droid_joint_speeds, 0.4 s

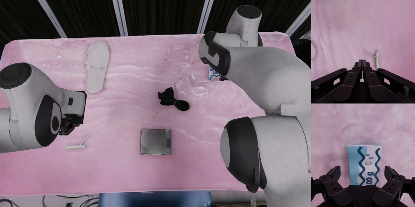R joints 8 47 -11 -87 9 132 40, 705 -261 41, -2 -1 -100, -100 1 2, 85. L joints 28 -11 -24 -153 -7 142 53, 410 284 162, -1 0 -100, -100 -4 1, 1. Camera 216 -15 858, 37 4 -93, 5 -100 -2

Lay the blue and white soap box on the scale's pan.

[0.00, 0.03, 0.01, 0.00, 0.00, 0.03, 0.00, 0.00, 0.00, 0.01, 0.00, 0.01, 0.00, 0.00, 0.00, 0.99]
